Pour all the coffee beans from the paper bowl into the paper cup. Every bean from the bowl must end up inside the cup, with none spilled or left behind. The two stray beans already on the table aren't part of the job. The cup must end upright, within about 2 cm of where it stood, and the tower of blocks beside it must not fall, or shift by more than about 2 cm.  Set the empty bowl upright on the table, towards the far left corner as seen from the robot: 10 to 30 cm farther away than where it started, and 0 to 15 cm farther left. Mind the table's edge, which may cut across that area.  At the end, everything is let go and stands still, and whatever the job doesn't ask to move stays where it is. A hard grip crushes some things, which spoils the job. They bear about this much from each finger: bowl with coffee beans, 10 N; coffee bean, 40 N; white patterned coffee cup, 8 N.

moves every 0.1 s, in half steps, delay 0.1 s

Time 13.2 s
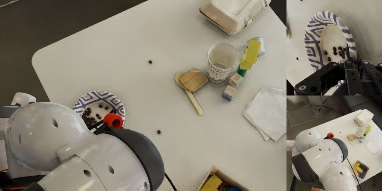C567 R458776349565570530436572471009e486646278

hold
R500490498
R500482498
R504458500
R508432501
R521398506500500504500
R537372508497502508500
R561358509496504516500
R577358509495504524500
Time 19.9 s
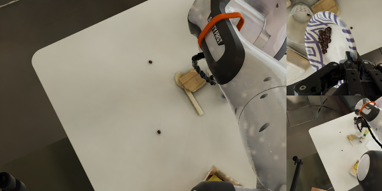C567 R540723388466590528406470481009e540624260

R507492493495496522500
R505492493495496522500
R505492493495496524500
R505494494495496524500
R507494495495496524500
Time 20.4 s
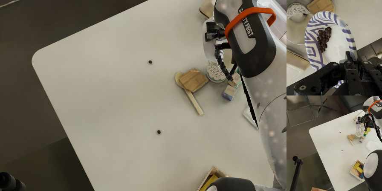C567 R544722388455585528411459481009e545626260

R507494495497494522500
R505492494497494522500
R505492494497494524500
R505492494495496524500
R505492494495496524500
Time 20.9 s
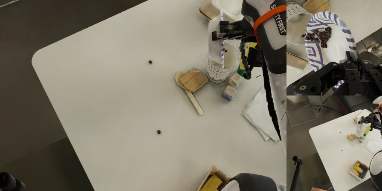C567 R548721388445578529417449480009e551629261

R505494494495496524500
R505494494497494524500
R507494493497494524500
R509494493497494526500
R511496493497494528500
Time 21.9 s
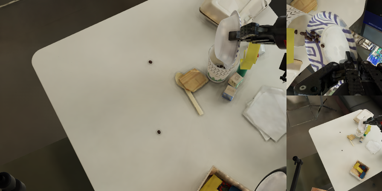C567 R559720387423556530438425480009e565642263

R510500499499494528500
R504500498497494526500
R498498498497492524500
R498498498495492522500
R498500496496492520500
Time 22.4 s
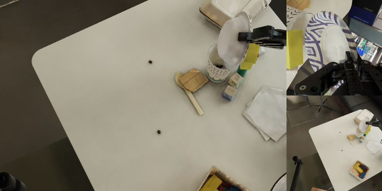C567 R564721387415543530449417478009e572650265

R498500496496494520500
R499500494495494522500
R495500493494494515500
R491500493493494511500
R485498492493494507500
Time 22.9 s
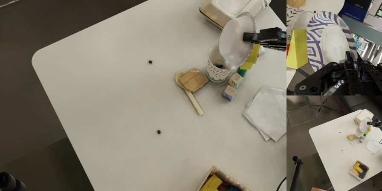C567 R567722387412536531457413477009e575656266

R479494492493492505500
R479494492491492505500
R479494490491492505500
R485500494492494503500
R488504497494496501500
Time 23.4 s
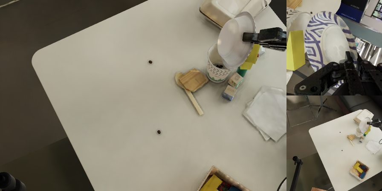C567 R566721387410534529459412477009e575658266

R494506499
R498506498
R502506496
R504504496
R504504496
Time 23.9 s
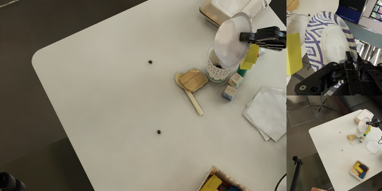C567 R564721387410533527460411478009e575658267

hold
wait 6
R490494499501500494500
R478490499503500488500
R452482500505496476500
R426476499508496465500
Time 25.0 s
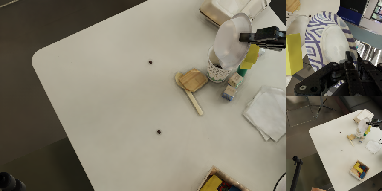C567 R563721387410535526459412477009e573656267

R430480496508496467500
R419484489511496461500
R418492480511496457500
R428502478511498461500
R423508473511496459500
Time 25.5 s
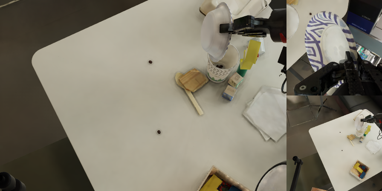C567 R548715390418551525444423471009e564644266

R419512472511496457500
R429514474511496461500
R425518473511496459500
R423520473513494455500
R435522472513496459500
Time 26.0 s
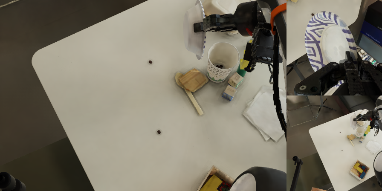C567 R533715390429566525430438465009e552632263

R429524472513496457500
R427526469513494455500
R439526471511496461500
R435528470511496459500
R435530472511498457500
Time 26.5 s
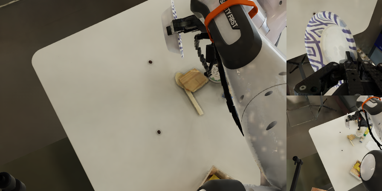C567 R517717389443578526421457457009e541625261

R445528473508500463500
R438528475511498461500
R437530475511498459500
R448530476510500463500
R444532475511500461500
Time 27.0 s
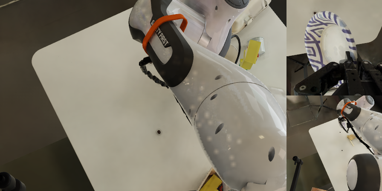C567 R503721388459587528416476452009e532622259

R442534477513498459500
R452530478512500465500
R444532479512498465500
R442534479512498463500
R452530482512498467500
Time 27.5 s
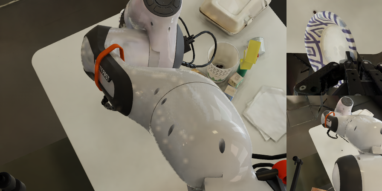C567 R489727387482593532414501448009e522622261

R442534483514496467500
R437538485514496467500
R445538488513496471500
R437546491511494473500
R432554494511492471500
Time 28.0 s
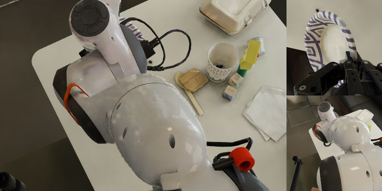C567 R477732384502592538419524447009e513623262

R442550499509494475500
R438558499509494473500
R436562501508494469500
R443556502507496471500
R439564501508494469500
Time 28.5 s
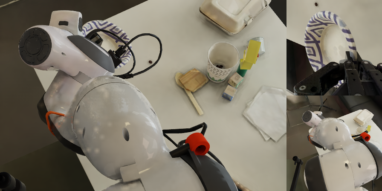C567 R465741383519587545428543446009e503627266

R439570503508494467500
R449566504505494470500
R447576504505494470500
R449582504508494467500
R457576503507494471500
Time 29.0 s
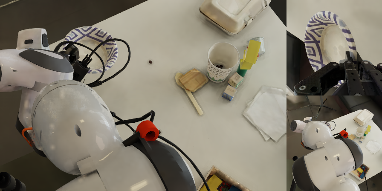C567 R455751383535579551441560446009e492636271

R458586501505494472500
R464586502505496476500
R469584505504496480500
R477570503502496486500
R486564502499498492500
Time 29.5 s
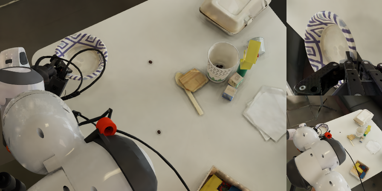C567 R448763383545570555453571448009e481646275

R492556501
R496550502
R496546498
R496544496
R495542493
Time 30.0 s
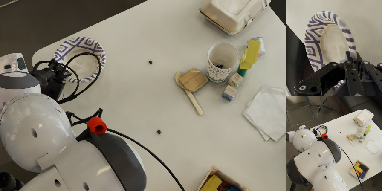C567 R447769384546569555454572448009e478651277

R495542491
R495542491
R495540489
R495534489
R497528492
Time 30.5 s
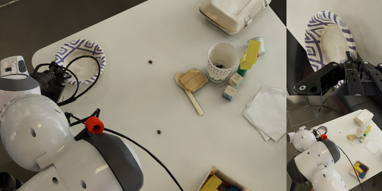C567 R447773384547569555455572448009e477654278

R497524492
R499522492
R499522490
R499522488
R499520490
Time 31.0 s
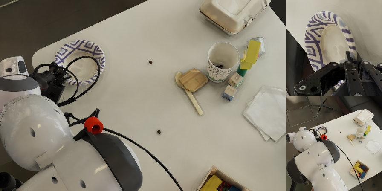C567 R447774384547569555455572448009e477655278

R497514492
R497508494
R496502498
R496500498
hold
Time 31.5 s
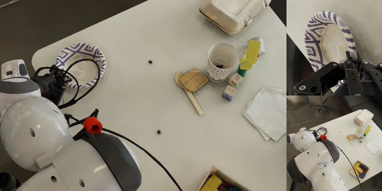C567 R446776383547569555455572447009e477656278

hold
R500498500500500502515
R502498500500500500515
R502498500500500500513
hold
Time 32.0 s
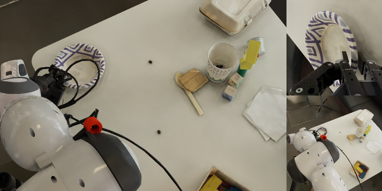C567 R446776383546570555455572447023e477656278

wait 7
R499492494
R495488489
R484470478
R478452465
R473430455
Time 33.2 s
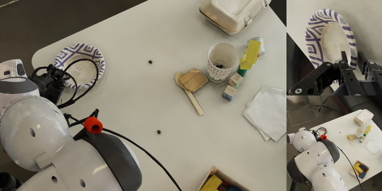C567 R443774382545570555454571447024e477654277

R474412447
R480400443499504494500
R487394442497504494500
R498408451497504494500
R507424459495502493500
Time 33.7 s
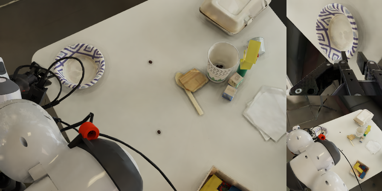C567 R436757377543569558453572448024e478645272

R514454467493502493500
R517478474493502493500
R517494478493504493500
R516502480493504493500
R514502482493504493500
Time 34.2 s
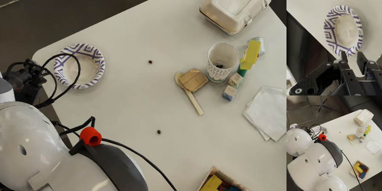C567 R436751375543569558453572448024e480640268

R512500483493504493500
R508498487495502493500
R503496492
R500494496
R500496500
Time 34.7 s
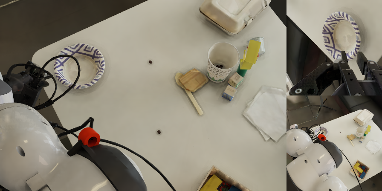C567 R437752373546570555455571447024e479640268

hold
R502500504
hold
hold
hold
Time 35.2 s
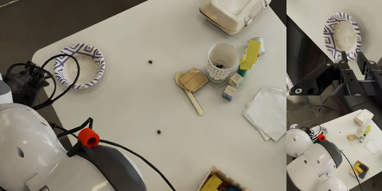C567 R438751373546570555455572447024e479640268

hold
hold
hold
hold
hold
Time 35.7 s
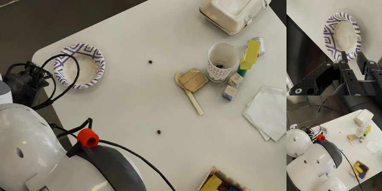C567 R438751373546570555455572447024e479640268

hold
hold
hold
hold
hold
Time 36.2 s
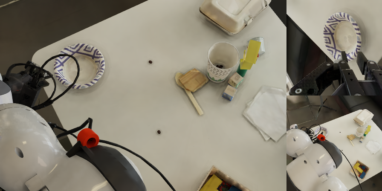C567 R438751373546570555455572447024e479640268

hold
hold
hold
hold
hold
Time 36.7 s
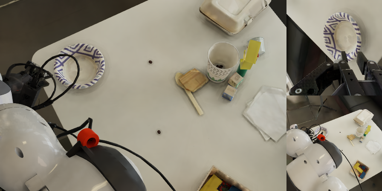C567 R438751373546570555455572447024e479640268

done
